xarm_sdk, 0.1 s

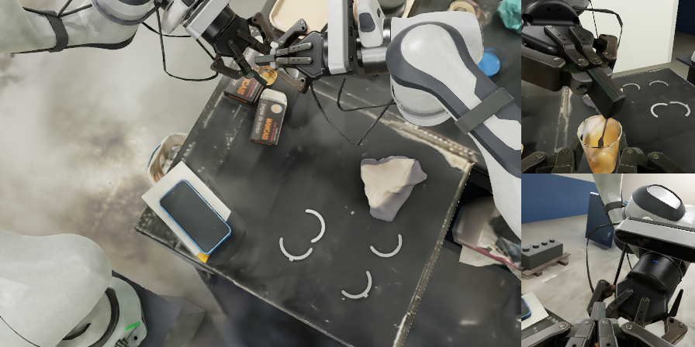R 533 173 236, -36 87 -33, 88 44 19, 1. L 546 168 176, -16 -90 -40, -97 21 -10, 39. Camera 159 -15 1009, 23 12 -97, 46 -89 0
right.set_servo_cartesian([533.3, 173.4, 236.3, 150.3, -67.5, 144.2])
right.set_gripper_position(13)
left.set_servo_cartesian([545.8, 167.8, 175.8, -166.4, -65.8, -114.7])
left.set_gripper_position(375)

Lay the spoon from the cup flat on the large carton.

right.set_servo_cartesian([529.4, 171.7, 274.3, 152.4, -67.8, 142.7])
right.set_gripper_position(3)
left.set_servo_cartesian([545.9, 167.7, 175.9, -166.4, -65.8, -114.6])
left.set_gripper_position(377)
